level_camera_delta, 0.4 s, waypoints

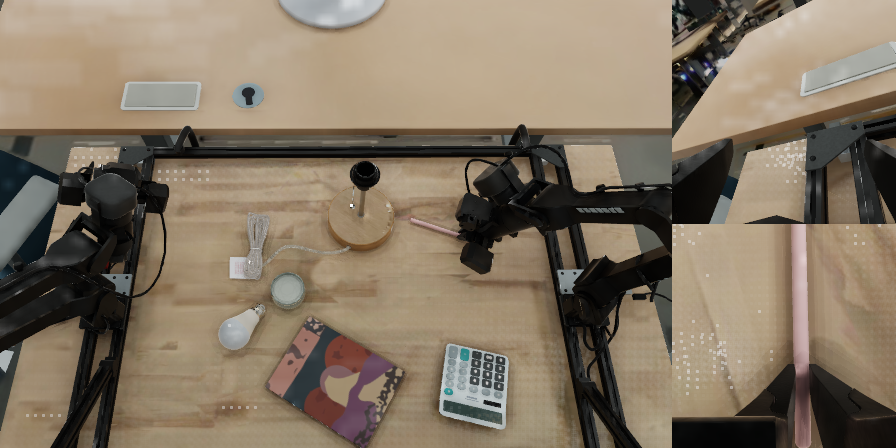R 266 1019 466, -45 88 16, 34 1 94, 7. L -430 892 545, -28 29 91, 88 46 13, 72. Camera 1031, 0 90 43, 100 0 0

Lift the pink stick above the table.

R500490500500500500493 L589472445479534503486
